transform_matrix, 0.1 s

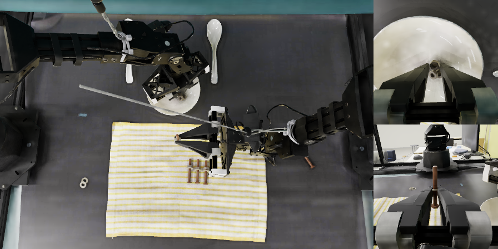R 2 24 99, 0 99 12, 100 1 -4, 4. L 144 39 22, 0 -2 -100, 55 -83 1, 13. Camera -162 6 797, 27 1 -96, 2 -100 -1
right matrix: 0.038 0.999 -0.004 0.002 -0.120 0.008 0.993 0.024 0.992 -0.037 0.120 0.099; gripper: 0.004
left matrix: 0.834 0.552 -0.004 0.144 0.551 -0.834 -0.017 0.039 -0.013 0.012 -1.000 0.022; gripper: 0.013

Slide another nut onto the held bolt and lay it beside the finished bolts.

right matrix: 0.008 1.000 -0.002 0.001 -0.121 0.003 0.993 0.025 0.993 -0.008 0.121 0.099; gripper: 0.000
left matrix: 0.835 0.550 0.005 0.146 0.550 -0.835 -0.037 0.030 -0.016 0.033 -0.999 0.048; gripper: 0.000
